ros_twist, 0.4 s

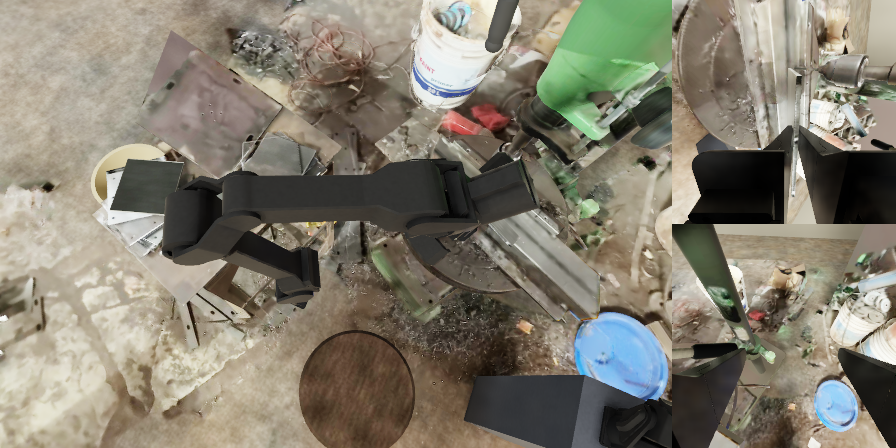R 351 -307 272, 76 2 -65, 1 -100 -2, 86. L 200 63 185, 55 -36 -75, 64 -39 66, 3. Camera -117 167 738, 34 16 -93, 41 -91 -1

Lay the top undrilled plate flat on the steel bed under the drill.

right_twist: {linear: {x: 0.000, y: 0.000, z: 0.000}, angular: {x: 0.00, y: 0.00, z: 0.00}}
right_gripper: {position: 0.086}
left_twist: {linear: {x: -0.013, y: -0.014, z: 0.002}, angular: {x: 0.00, y: 0.00, z: -0.03}}
left_gripper: {position: 0.000}
